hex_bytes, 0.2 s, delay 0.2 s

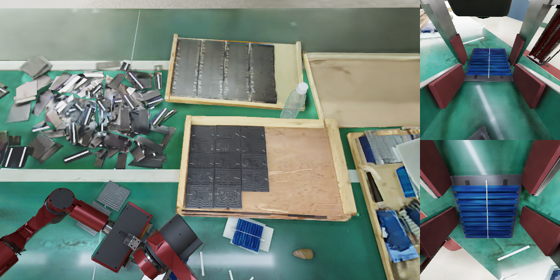R -114 792 0, 0 100 0, 49 0 87, 80. L -153 788 20, 78 46 -43, -48 0 -88, 66. Camera 804, -1 91 42, 100 1 0

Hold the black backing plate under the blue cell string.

8017FD7FB80680E7E629B8057F87FA80080080027A
